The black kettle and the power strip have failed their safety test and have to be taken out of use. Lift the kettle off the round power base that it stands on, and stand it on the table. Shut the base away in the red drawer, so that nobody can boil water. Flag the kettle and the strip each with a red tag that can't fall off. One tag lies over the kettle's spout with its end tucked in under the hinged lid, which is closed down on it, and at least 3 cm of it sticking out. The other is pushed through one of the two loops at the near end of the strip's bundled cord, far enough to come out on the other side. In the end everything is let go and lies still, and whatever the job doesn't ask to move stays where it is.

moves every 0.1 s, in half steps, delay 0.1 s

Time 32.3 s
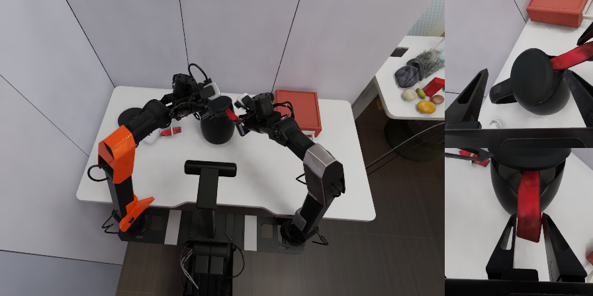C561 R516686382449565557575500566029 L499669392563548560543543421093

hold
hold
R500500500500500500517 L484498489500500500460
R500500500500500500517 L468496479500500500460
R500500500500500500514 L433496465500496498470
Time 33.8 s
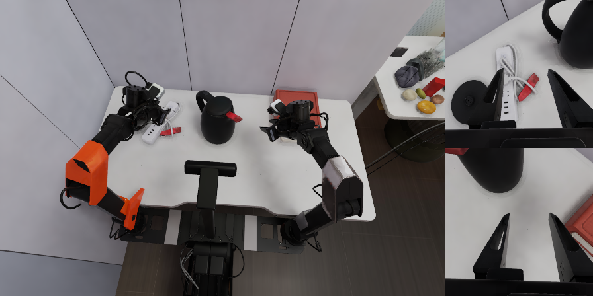C561 R552695381460571559584503554044 L440689398523563574591513461052

R618582524461554488500 L383578538473450495500
R613582521461556488500 L383576540472448493500
R612580523461556486500 L383576540472448493500
R601576521463550488500 L385576542475452494500
R595574520466546490500 L385580540475454494500
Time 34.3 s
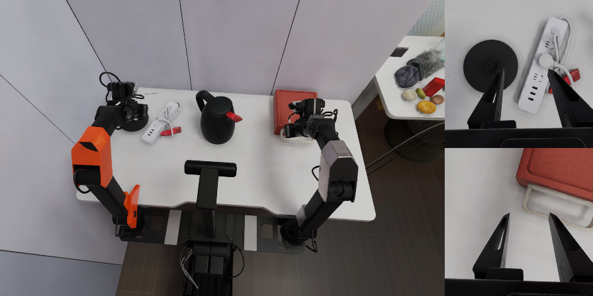C561 R577711385492588547599503512044 L415703405500576565600502498052

R571558514473534495500 L410590532481468495500
R548544510481524497500 L433600526487482498500
R525524506489512498500 L462586513492494499500
R511510502 L476566504494498499500
R506502501 L488536502
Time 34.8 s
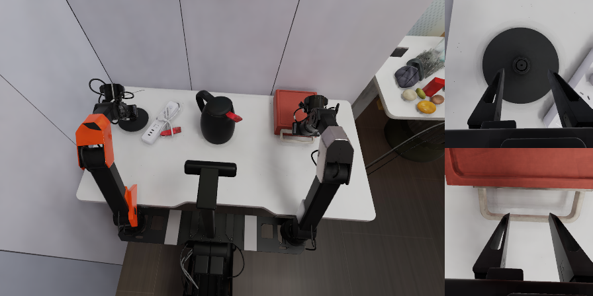C561 R586719388502594535600500494044 L401720411492581558599500513052

R506500499 L494516501
R506500499 L496506501
R504500499 L496506501
L496506501
L498506500
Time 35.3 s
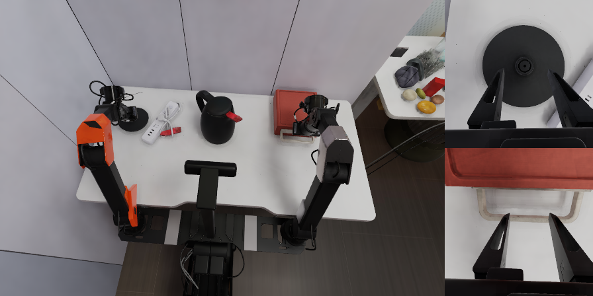C561 R587719388502594535600500494044 L400722411492581557599500514052

L500504500
hold
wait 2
R503518506 L498516502
R504538511 L499530506
R504564513 L499546506
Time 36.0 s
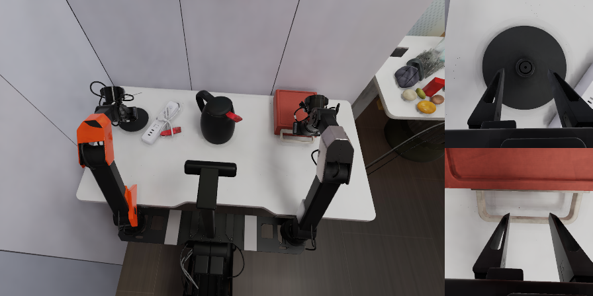C561 R587723390502593536600500493044 L399725412492581558599500513052

R502580512 L499552508
R501574506 L501548506
R500560500 L503542504
R500534498 L502524502
R499514496 L502510500
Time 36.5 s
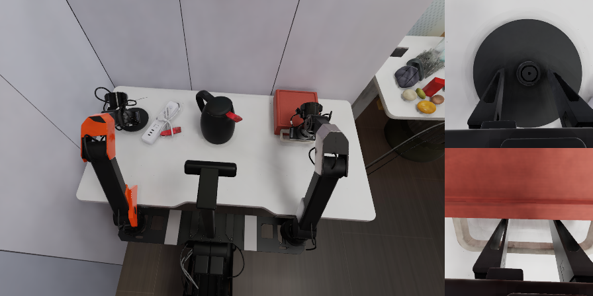C561 R588735391502594534600500493044 L399733414492581559599501514052

R498504498 L502506498
L502506498
L502506498
L502506498
L502506498
L502506498
L502506498
L502504498
L502504498
L502504498
L502504498
R499500484 L502504498498500500460
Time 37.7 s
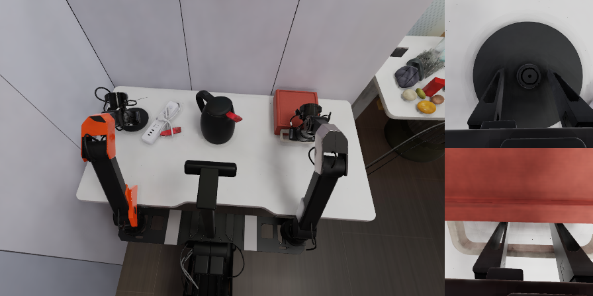C561 R588736391502594534600500493044 L399733414491581559599501514052

R499500470 L502504498498500500460
R496498442 L502504498498500498462
R494498418 L497504496498500500472
R493498398 L499502496498500500472
R492496394 L500502498498500500472
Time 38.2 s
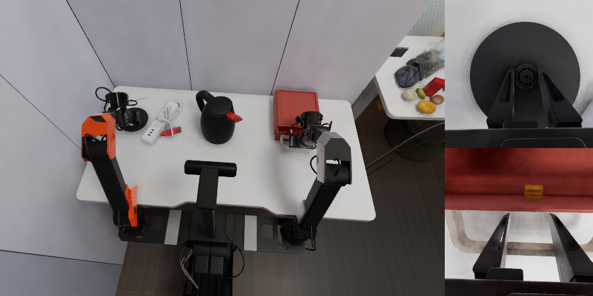C561 R587736378502593536600500493044 L399733414491581559599501513028

R494494394 L497482496
R494494395 L497462496
R494494395 L504426485
R495494397 L506390479508502501490
R496496417 L519394444514504502490
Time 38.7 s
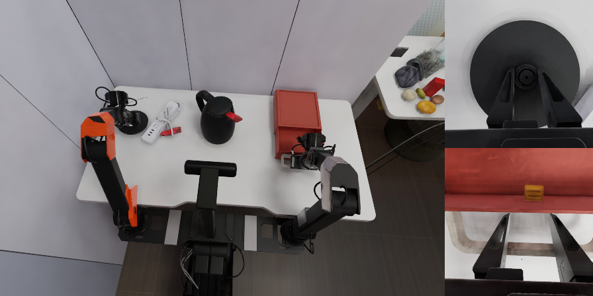C561 R585736354502594535600500493045 L401730407493587549599500513028

R498496440 L530410416521508503490
R499478470 L544436389517512503490
R500464488 L551446386514514502490
R500440500 L571448405518522501490
R501422508 L587452416518528501490
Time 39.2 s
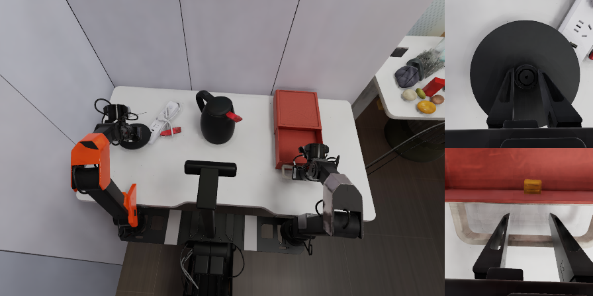C561 R585731346502595532600500493045 L413723381499586550600500502028

R502430510 L605462435518536501490
R502448510 L615468452516542499490
R501472506 L626472466516546497490
R501488504 L629476474513546496490
L632480477513546496490
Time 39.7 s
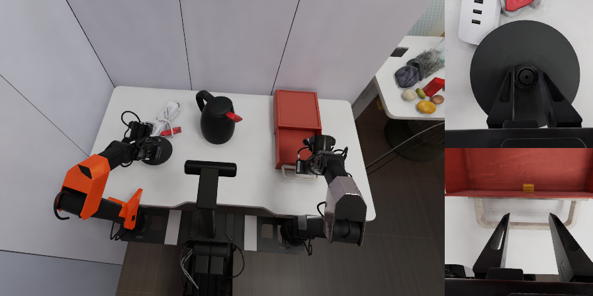C561 R585720347503594534600500493045 L441723366517585549594501466028

L634482479511546494490
L638486476509546494490
L638484478509546492490
L641486480509544492490
L641488480509540492490
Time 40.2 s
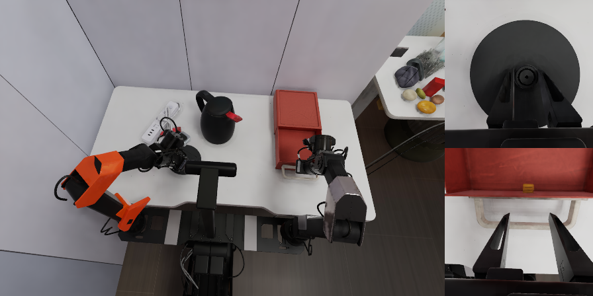C561 R585720347503594534600500493045 L472724357536585539573501432028

L643490479508538490490
L643492479507536491490
L645494479505532491490
L647496479505528491490
L644500477505526493490
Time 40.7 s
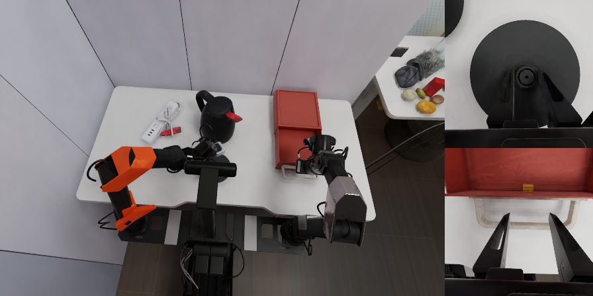C561 R585720347503594534600500493045 L507728349547584526548500413028

L644502477505524493490
L636502479505520491490
L628502480503518491490
L597500487503514491490
L572500496505510491490
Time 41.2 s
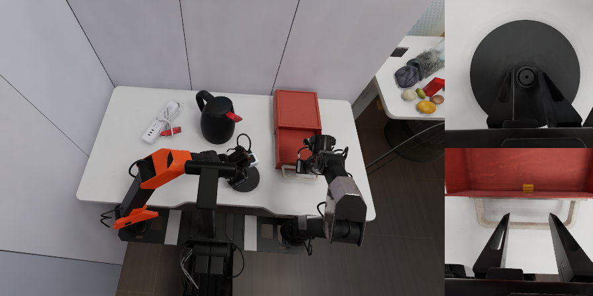C561 R585720347502594534600500493045 L532733343551584519535500406028

L539504503503504491490
L521512504503502493490
L509508505
L503506504
L500506502
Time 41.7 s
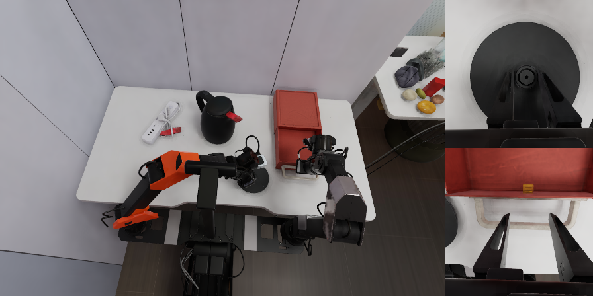C561 R585720347502594534600500493045 L537733343555581519533500406028

L500506502
L500506502
L500506502
L500506502
L500506502
R500500500500502500506 L500506502500500500523
R500500500500502500506 L500506502500500500523
L498506502500500502518
L495506505
L495506507
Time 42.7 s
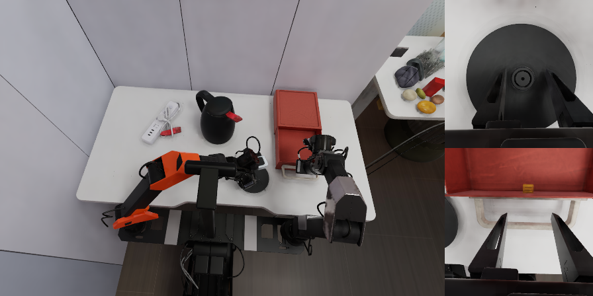C561 R585720347502594534600500493050 L538733342556581519532500405047

L495506505
L495506505
L495506507
L495506507
L487488504
L480468501
L451438500500494500500
L434410503503490495500
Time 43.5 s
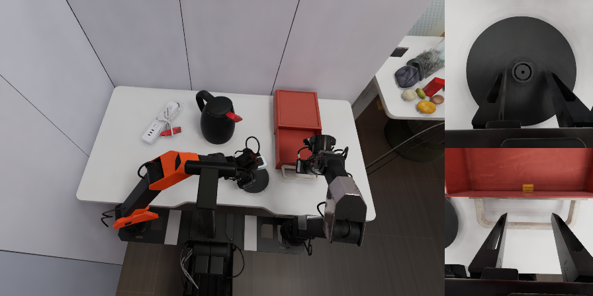C561 R585720347502594534600500492050 L533732341551584517532500405047

L405402516506480489500
L391400527507474483500
R483500497500502500500 L375412530507472483500
R464500494500506500500 L377412529509472480500
R431502486500508500500 L375414530511472482500
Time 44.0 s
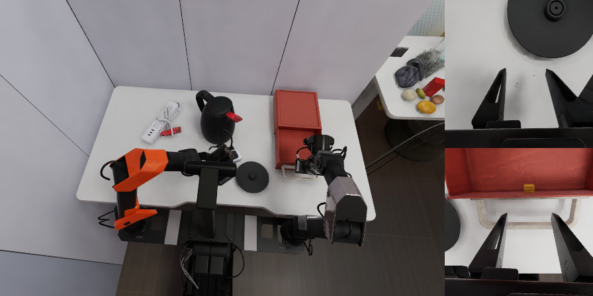C561 R582720347504594535599500488050 L505721344547584527549501413047

R409502481500510500500 L375416530511472482500
R386502477500508500500 L373418528511472482500
R378502474498510498500 L371422526509472484500
R370506476495506497500 L382426522509474484500
R370510478495508497500 L392430521511476484500
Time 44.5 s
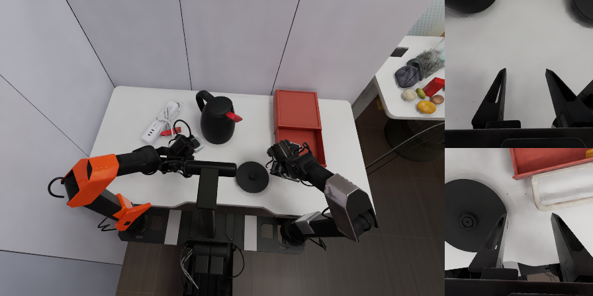C561 R557719342508593535595503469050 L474711349543581540567501426047

R384518486495502495500 L422442518512482486500
R399526493495498495500 L445452513510488488500
R429526498495498495500 L475464508508494490500
R451524500497496494500 L491472506509496492500
R478516500 L499474506509498492500
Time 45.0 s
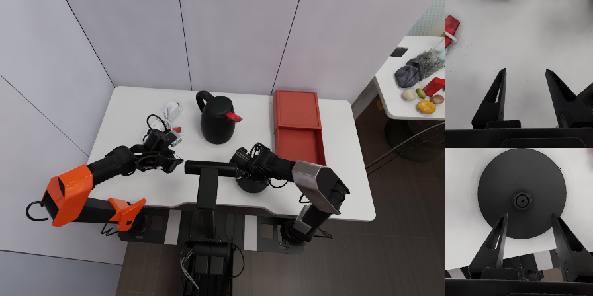C561 R535722340510594533594502466050 L463706351542579545573501431047

R490508500 L499476506507498493500
R496504501 L501476506507498493500
R498502500 L499476506507498493500
L501482504505500495500
L501488504
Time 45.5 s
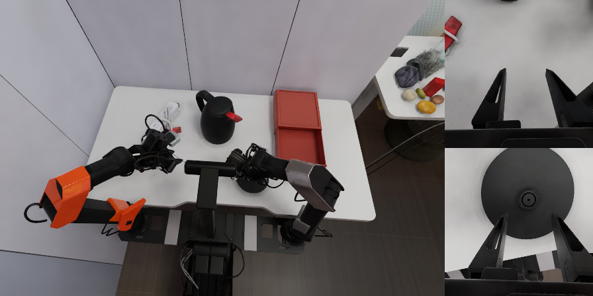C561 R534723340511594533594501466050 L462704351543578546573500432047

L500492502
L500496502
hold
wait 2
R501514504
R502528510
